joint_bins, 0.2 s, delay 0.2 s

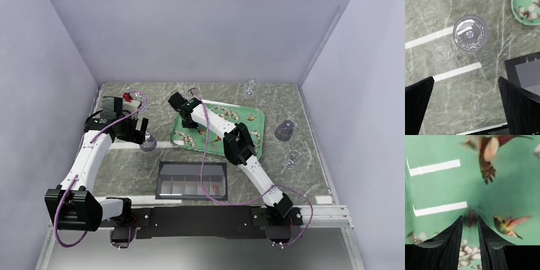R joints 43 149 138 -59 24 48, 434 45 23, 50 -9 -86, -15 -99 1, 19. L joints -4 71 63 -48 8 12, 290 276 168, 54 -16 -83, -29 -96 -1, 86. Camera -178 6 948, 52 -1 -86, -1 -100 1

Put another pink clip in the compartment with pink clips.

128 129 130 127 128 129 6 128 128 128 128 128 128 255
